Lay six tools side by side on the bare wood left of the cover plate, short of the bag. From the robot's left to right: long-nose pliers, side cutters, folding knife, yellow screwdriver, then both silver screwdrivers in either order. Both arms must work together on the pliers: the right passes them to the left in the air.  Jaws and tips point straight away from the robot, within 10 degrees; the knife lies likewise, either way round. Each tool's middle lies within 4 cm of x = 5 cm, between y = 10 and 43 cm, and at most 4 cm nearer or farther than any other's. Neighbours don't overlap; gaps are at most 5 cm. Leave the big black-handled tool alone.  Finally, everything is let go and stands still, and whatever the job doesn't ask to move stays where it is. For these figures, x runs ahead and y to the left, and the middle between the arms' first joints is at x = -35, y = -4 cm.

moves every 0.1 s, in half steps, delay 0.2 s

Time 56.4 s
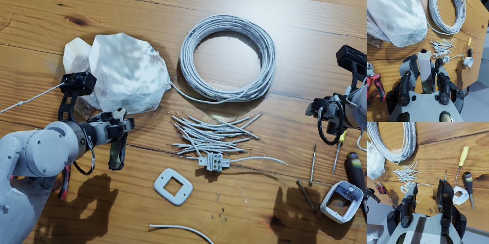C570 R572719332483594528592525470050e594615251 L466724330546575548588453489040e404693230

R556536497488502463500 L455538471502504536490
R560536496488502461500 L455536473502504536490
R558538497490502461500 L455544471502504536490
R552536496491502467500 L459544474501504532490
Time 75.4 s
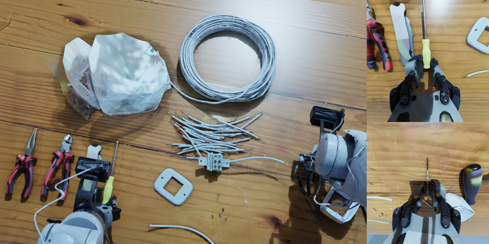C570 R577757315505598520598500478013e588631258 L455754295508586550599500484016e399692204

L503508495
L504504497
L504502497
hold
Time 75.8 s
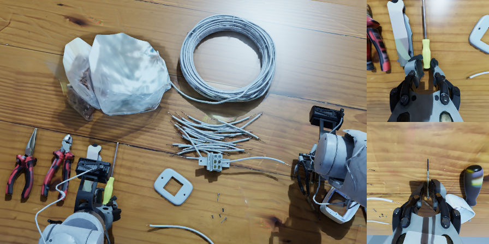C570 R577757315505598521598500478013e588631258 L455755295508586550599500484016e399692204

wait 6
R500502498500500500486 L502502498498500500516
R500502498500500500486 L502502498498500500516
R500502498498500500495 L500502498498500500513
L496502499
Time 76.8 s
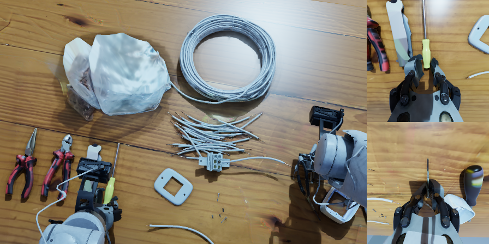C570 R577757315505598521598500478005e588631258 L456755295508586550599500484023e400692204

L496502499
L496502499
L496502499
R500478498 L496480501
R500456498 L496460501
R503426506 L499430508
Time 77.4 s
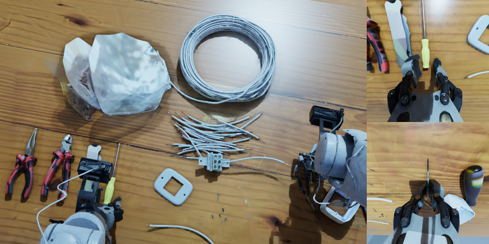C570 R577757315505598520598500478004e588631258 L456755295509586550599499484030e400692204

R505408505 L499414508
R505438505 L500440510
R505476505 L500474510
R504498499 L497494505
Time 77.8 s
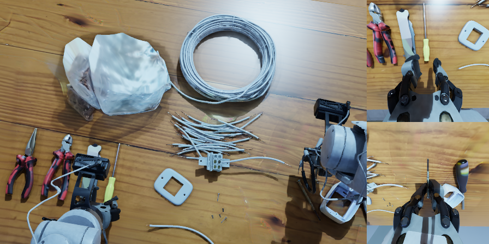C570 R576744315504598520598500478004e590621256 L456744294508587548599500484031e397690206

R504498501 L497494507
R502498502 L499494506
R502498502 L499496504
hold
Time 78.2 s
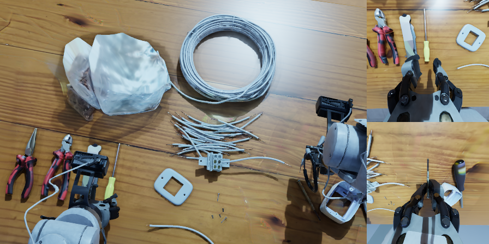C570 R576743315504598520598500478004e590619255 L456742294508587549599500484031e396690207

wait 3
R473490498502500502496 L481486505502500500500
R449480496503498504496 L461472510
R426474496501496506496 L448466515504500501500
R422474497501498506496 L446466515506500501500
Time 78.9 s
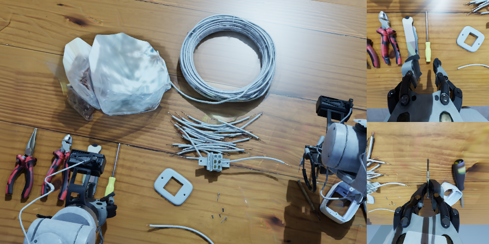C570 R574741314504598521597500477004e590618255 L453740295509587549599499484031e395689206

R422474495501498508496 L445466513
R447484497501496506496 L463478508
R447486497 L463478510504498501500
R434484495501498504496 L455474509
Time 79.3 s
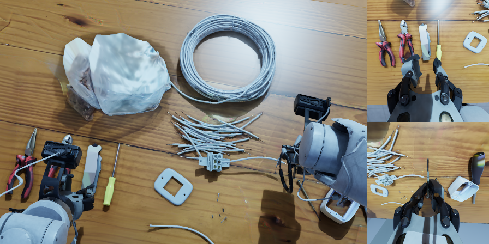C570 R561737314500598521597505478004e587616255 L443733298509585552599500484031e389684204

R418480493501496508496 L445466513504500499500
R449486496501498506496 L463476510
R446490495501498506496 L461478510
R434490495501498504496 L455472509504500499500
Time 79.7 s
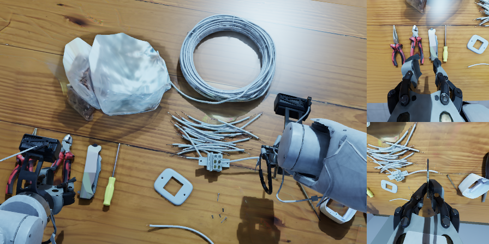C570 R549734313497598522597508479004e584614256 L435728301509584554599500484031e385680201

R417488491501496506496 L444466515506498501500
R444494493501496506496 L463480508e487482492
R446498493501496506496 L463478508e487482494
R432498491 L453472510502500500500
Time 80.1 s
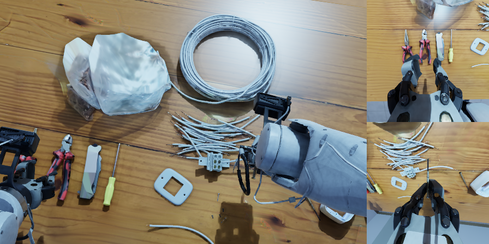C570 R539731312495597523597510479004e581614257 L428723303510582556599499484031e383677199

R417496489499496506496 L442466516504498501500
R442498493499498506496e487516508 L459480511
R449502496501498504496e487518508 L482494503
R432504493501498506496 L497504496
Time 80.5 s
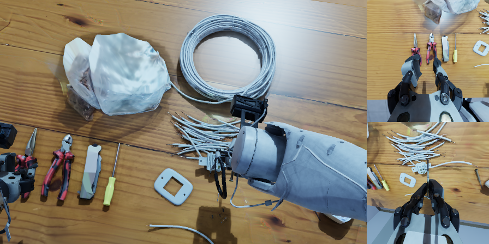C570 R526730311491597523597514481004e577616260 L419716305509581558599500484031e381674197

R417504489501498508496 L500504498
R444504493
R446506495501498504496
R434510495501498506496
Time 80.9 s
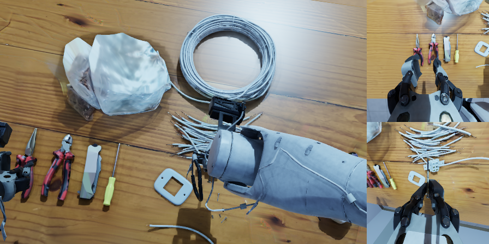C570 R514731310487596524597517481004e573619262 L417716305509581558599500485031e381674197

R419512489501496508496
R448508492
R448510492499498504496
R434514495501500506496e455518507
